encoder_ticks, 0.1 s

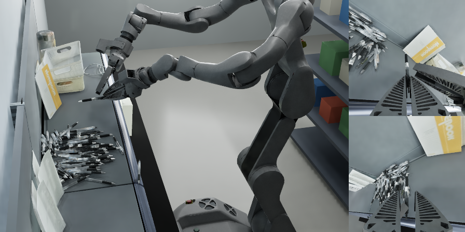R joints -33 -27 -16 -75 100 -61 -33, 582 -92 130, 55 54 -64, 0 -77 -64, 40. L joints 7 40 90 -101 -125 -13 33, 555 -61 113, 71 -45 -54, 0 -77 64, 9. Base. Camera 688 1753 1069, -19 -84 -50, -97 22 0
1678,1744,1868,1197,3183,1356,1669,40,2126,2498,3076,901,626,1906,2421,9,0,0,2048

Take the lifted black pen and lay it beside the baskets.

1679,1746,1859,1200,3169,1369,1683,35,2126,2498,3075,901,626,1906,2421,3,0,0,2048
